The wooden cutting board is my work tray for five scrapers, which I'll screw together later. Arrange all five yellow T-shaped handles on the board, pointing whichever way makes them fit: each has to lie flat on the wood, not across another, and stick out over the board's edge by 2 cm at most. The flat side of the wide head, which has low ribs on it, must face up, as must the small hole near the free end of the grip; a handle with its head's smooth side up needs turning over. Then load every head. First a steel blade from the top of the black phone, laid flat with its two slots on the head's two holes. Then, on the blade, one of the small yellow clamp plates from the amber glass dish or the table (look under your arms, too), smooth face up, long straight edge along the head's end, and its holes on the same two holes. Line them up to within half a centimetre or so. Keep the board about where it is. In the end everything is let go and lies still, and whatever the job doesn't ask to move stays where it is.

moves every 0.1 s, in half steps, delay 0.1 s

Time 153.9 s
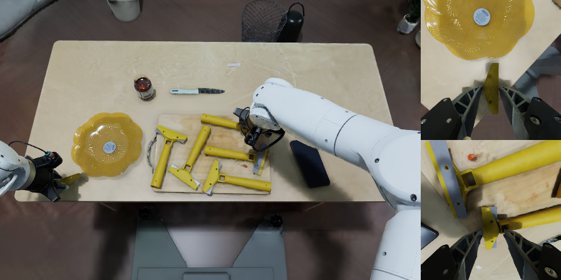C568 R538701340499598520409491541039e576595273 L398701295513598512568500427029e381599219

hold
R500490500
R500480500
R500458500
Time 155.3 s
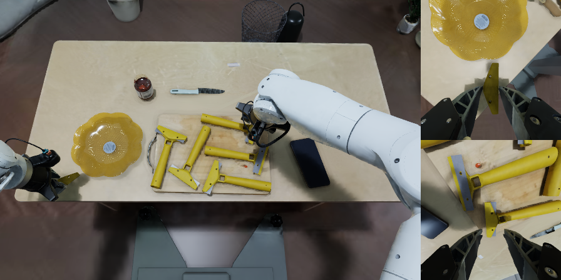C568 R539692339499598520409491541039e579589271 L400696295512599511569500428029e381599217

R518488493 L555470510502496500500
R520490493498500500500 L557476512
R522490492 L559482510500498500500
R522492492498500498500 L559486510500496502500
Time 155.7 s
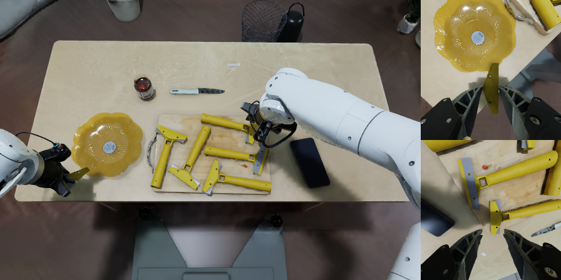C568 R542689338498598519409491541039e582587269 L410690296512599512572500431029e381599218

R521492490 L561488512502496502500
R520492493498500500500 L563488510
R522492492 L561488510500498500500
R522494492498502498500 L559490508498496502500
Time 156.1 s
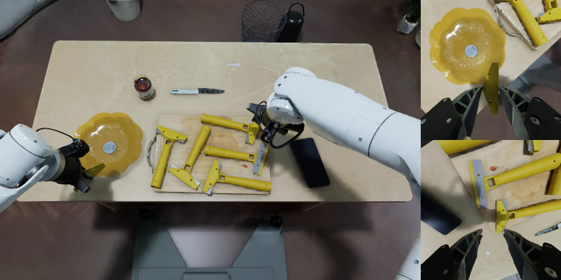C568 R546688336499598518409491541039e585586267 L421688298512598513574500433029e381598223

R519494491496500498500 L559484514500494506500
R519494491 L559480518503494508500e518456561
R522494492 L557484514
R521494490498500500500 L557494508500498502500
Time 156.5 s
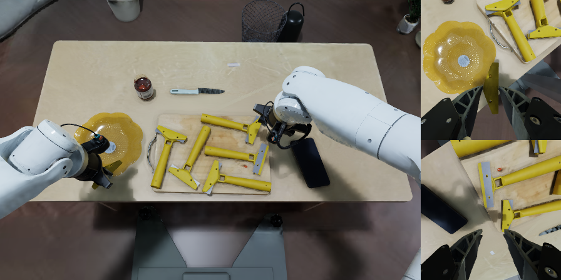C568 R550687334499599516409493541039e588585266 L433686300509599514577502437029e384592233

R519494491 L559496508
R522494492498500498500 L559496508500498502500
R521496490 L559496508502496502500e534462558
R522494492498500500500 L561496508e540458557
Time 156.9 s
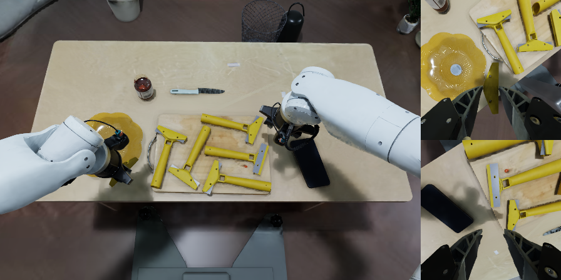C568 R554686332499599514409493541039e590584264 L445685301508599514580502440029e389588243

R521496490 L555494506500498504500
R522496492498502500500 L557496508
R519496491 L557496510502498502500
R520494493498500498500 L557498510502496502500
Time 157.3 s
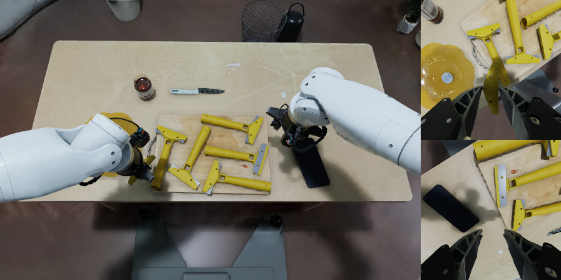C568 R558685331499599513409494541039e593584262 L457684303507599515581503442029e397581254

R521496490e515506489 L559498508500496502500e554476548
R522496492498500500500e517508489 L559498508500496502500e555478546
R517498491 L555496512
R518498493496500500500 L557498512502496502500
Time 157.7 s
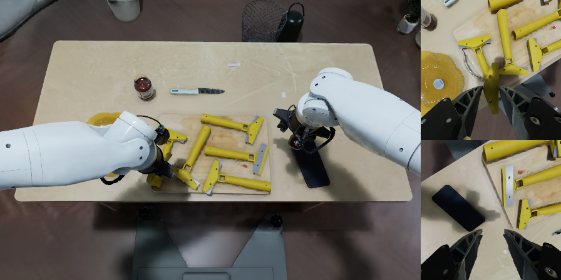C568 R562685329499599511409495541039e596584260 L469684304506599515584503445029e407578263

R518498493 L559498510
R518498495 L559500508500496502500
R518498493498500498500 L559500510502496502500
R516498493 L561500510502496502500
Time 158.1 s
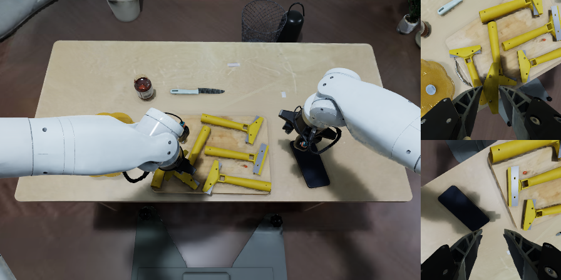C568 R565684327499600509409496541039e597584258 L480683306504599516586504448029e417576270

R516498495 L561500508
R518498495498502500500 L561498510502496500500e546514525
R514498493 L559500510502494500500e546518523
R514498495498500500500 L563502506500496500500
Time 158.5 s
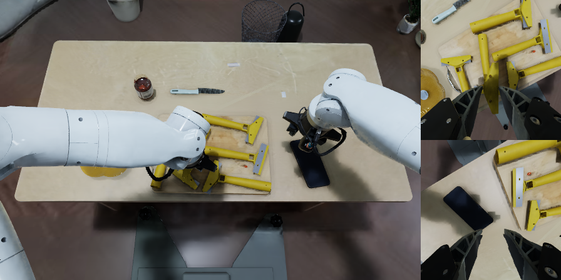C568 R568684326499600508409496542039e599584257 L492683308503599517587505452029e427577275

R512500495496500498500 L561502508500496502500
R514500497 L561502510
R512500497 L561502510502496500500
R512500495498500500500 L561502508502494500500e545534517
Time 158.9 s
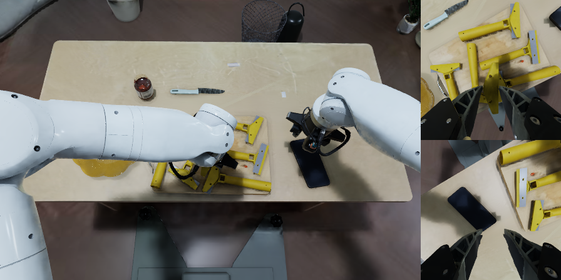C568 R570684325500600506409497542039e599584257 L502683309502599517588506454029e436579279

R510500495 L561504506500494502500e543540515
R510500497498500500500 L564508503
R510500497 L565508505500496500500
R510500497498500498500 L561506506502494500500
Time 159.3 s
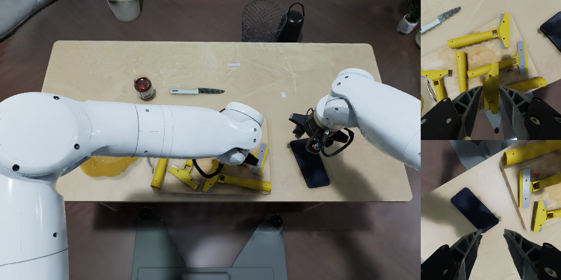C568 R572684324499600504409498541039e600584256 L515684311501598517590507458029e447586282

R510500497496500498500 L561508506e543550507
R508500499 L559512506500496500500e540560505
R508502499 L554518498498494498500
R508502495498500500500 L546518499500494500500
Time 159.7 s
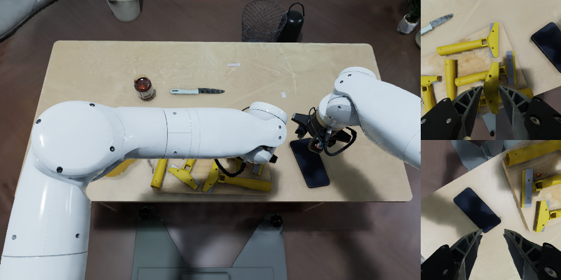C568 R573684324500600503409499541039e600584256 L526686313500598519592508461029e456593283

R506502498 L526510500
R506502498 L518514501e514540499
R504504498498502500500 L518518503500496502500e512546497
R504504496 L518518493
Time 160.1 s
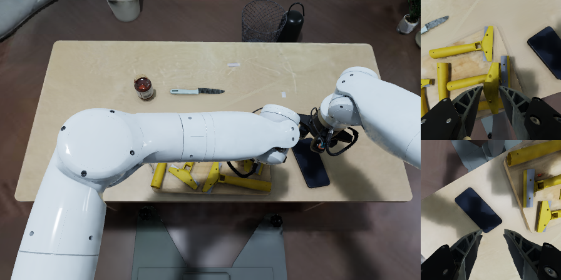C568 R574684323500600502409499542039e600584256 L531688314498598520593509464029e461598283

R504504498 L512514495500498500500
R504504498 L506514502502496500500
R504504498 L504514498
R506504498498500498500 L502514498e502522498
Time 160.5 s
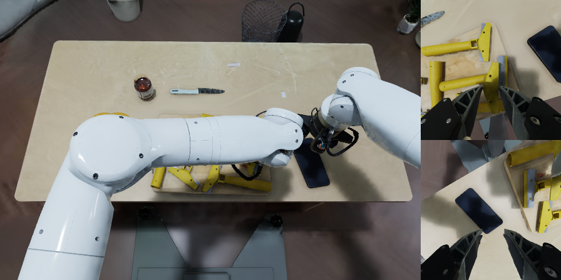C568 R575685323500600501409499542039e600584256 L533691313498598519594509466029e463602282

R506504498 L502516500500498500500e502524498
R502504498 L502512496
R502504498 L500510500
R502504498 L502512500500498500500
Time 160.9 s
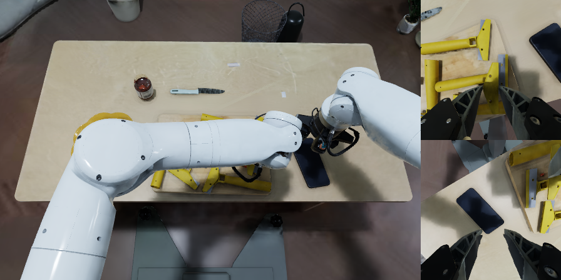C568 R575685323500600501409500542039e600584256 L534693313498598519594509467029e463605282

R502504498 L502510498
L502506498
hold
hold
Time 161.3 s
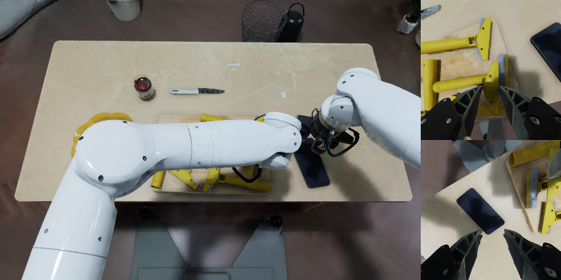C568 R576686322500600500409500542039e600584256 L534695313498598519594509468029e464606282

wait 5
L508504503
L515506507
L519508507
L519508507
L518508505
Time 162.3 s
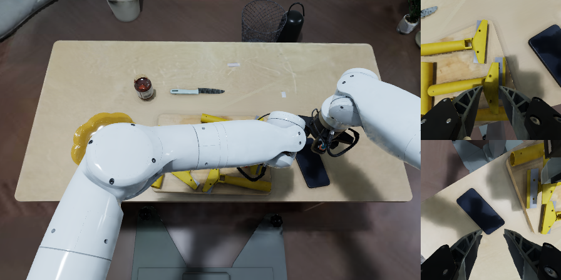C568 R576686322500600500409500542039e600585256 L537696314498598519594509468029e467607281

L519508507
L517510507
L517512507500498502500
L510514503e515522491
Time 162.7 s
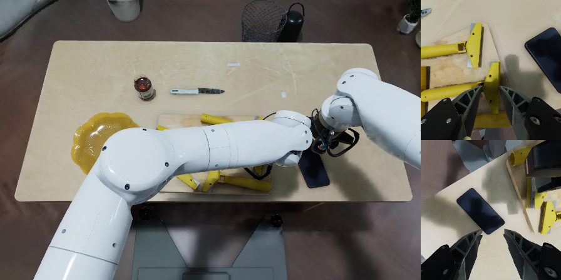C568 R576686322500600500409500542039e600585256 L540698316497598519594509468029e472609279

L506516500e508522493
L504514496
L502510498
L502506500500500498514
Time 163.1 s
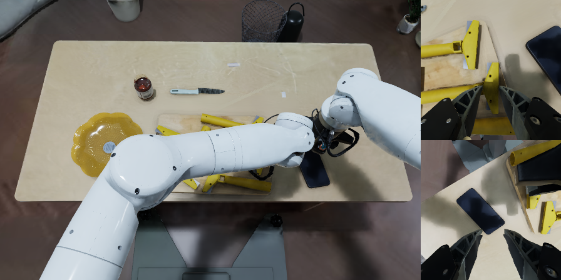C568 R576686322500600500409500542039e600585256 L541701316497598520595510469029e474612278

L500502500500500500509
L498500500500500500505
hold
hold
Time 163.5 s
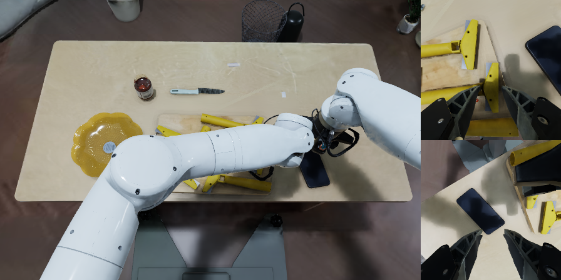C568 R576686322500600500409500542039e600585256 L542701316497598520595509469039e474612278

hold
L498490500
L500480500
L500458502
L502444502
L502460504
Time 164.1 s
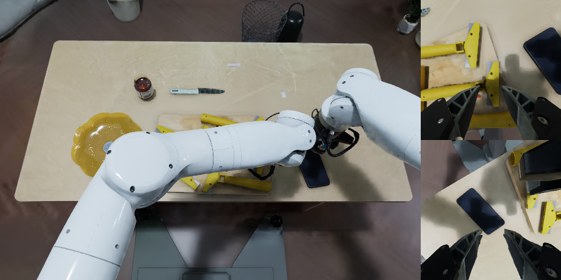C568 R576686322500600500409500542039e600585256 L541696316497598519594509469039e473610279

L502484504
hold
hold
L480490501
L462482501
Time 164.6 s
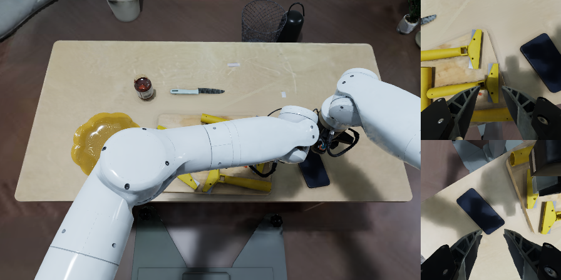C568 R576686322500600500409500542039e600585256 L541693316497598519594509468039e471608280

L448482502498500500500
L444486500
L440488502498500500500
L442488500496500498500
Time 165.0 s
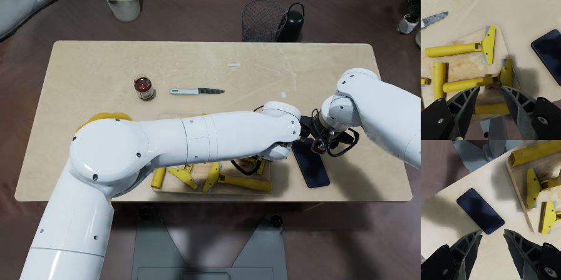C568 R576686322500600500409500542039e600585256 L531690316497598518594509468039e461605282

L442490500
L442490500
L442492500498500500500
L440492500
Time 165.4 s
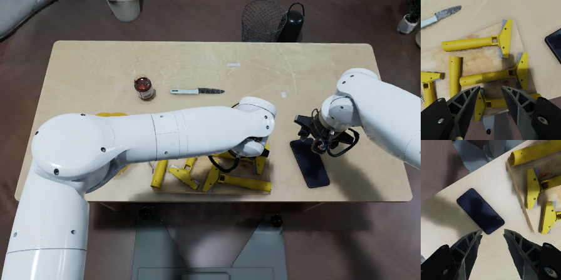C568 R576686322500600500409500542039e600585256 L520688316498599516594508468039e450603283

L440494500496500500500
L440494500
L440494500498500498500
L440494498498500498500
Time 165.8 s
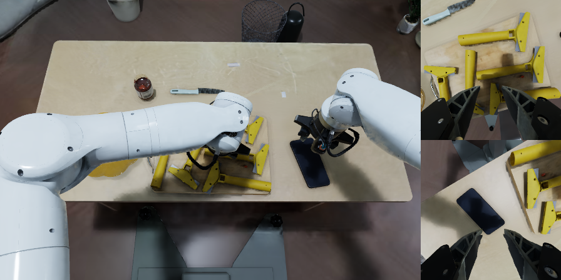C568 R576686322500600500409500542039e600585256 L507687316498599514595507468039e438601281

L438496500496500500500
L440496500
L440496500
L440496498498500500500
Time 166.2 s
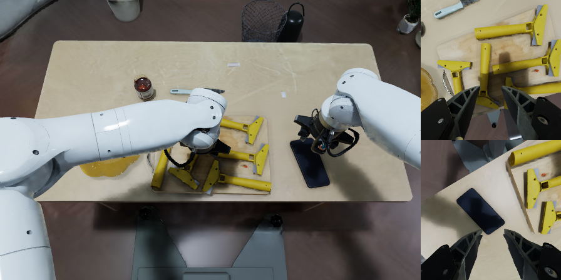C568 R576686322500600500409500542039e600585256 L495686316498599512595506468039e427600278

L440496498496500498500
L440496500
L438496500498500500500
L440496498496500500500
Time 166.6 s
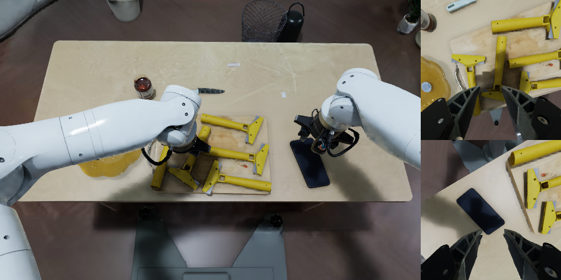C568 R576686322500600500409500542039e600585256 L483685315499599510594505468039e417599274

L440496500
L440498500
L440498498496498500500
L440498498
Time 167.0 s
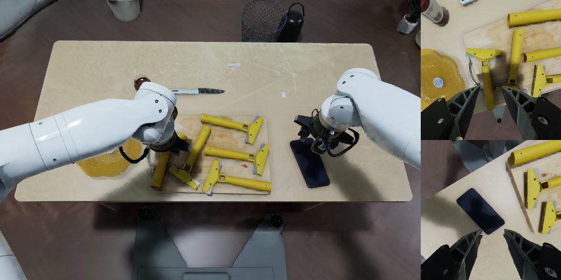C568 R576686322500600500409500542039e600585256 L471685315499600508594504467039e409598269

L440498500
L440498498498500498500
L440498498
L440498500496500500500e474488474
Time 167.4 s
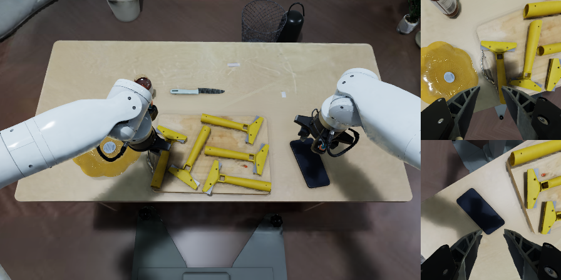C568 R576686322500600500409500542039e600585256 L460684315499600507594503467039e403598263

L444500500e478486475
L440500502498498500500
L446500500
L452500499498498500500
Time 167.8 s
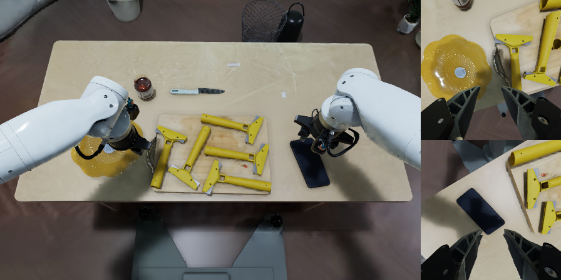C568 R576686322500600500409500542039e600585256 L447684315499600504594502467039e397596258

L474500500
L474500502498500500500e502468500
L476502500e504462502
L476498504
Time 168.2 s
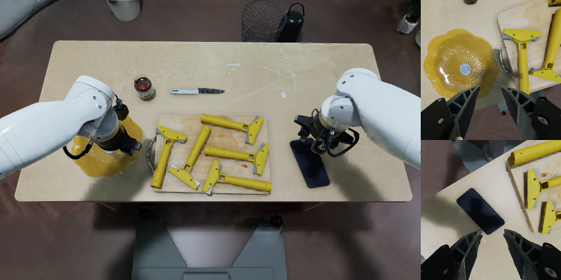C568 R576686322500600500409500542039e600585256 L443685314501600503594500467039e396593256

L482498503498500502500
L484500503
L484500503
L486500501
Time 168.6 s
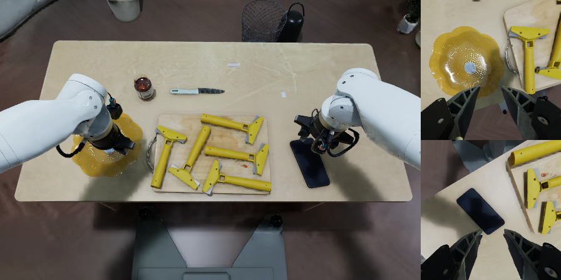C568 R576686322500600500409500542039e600585256 L438685315500600502595500468039e396589256

L486502499498500500500
L488502501e508476505
L488502503e511476507
L488502503
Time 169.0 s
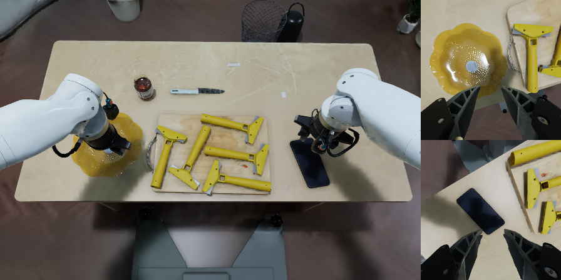C568 R576686322500600500409500542039e600585256 L436686314501600500595500468039e397586256

L492502501
hold
hold
hold
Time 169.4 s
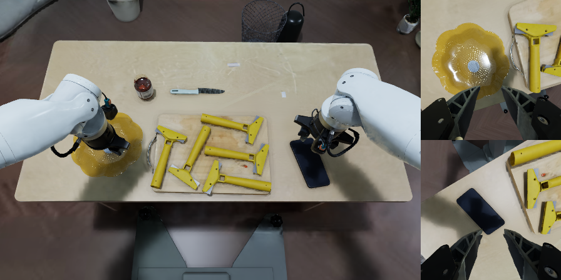C568 R576686322500600500409500542039e600585256 L435686315500600501595500467039e397585256

hold
hold
hold
hold
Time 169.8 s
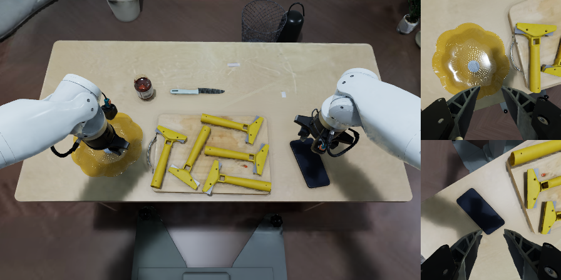C568 R576686322500600500409500542039e600585256 L435686315500600501595500467039e397585256

hold
hold
hold
hold
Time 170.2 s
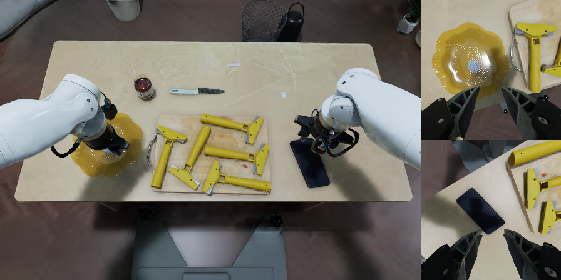C568 R576686322500600500409500542039e600585256 L435686315500600501595500467039e397585256

hold
hold
hold
hold
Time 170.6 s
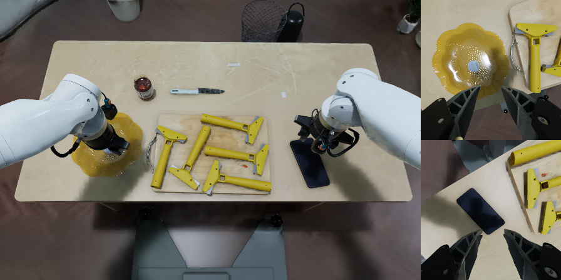C568 R576686322500600500409500542039e600585256 L435686315500600501595500467039e397585256

done
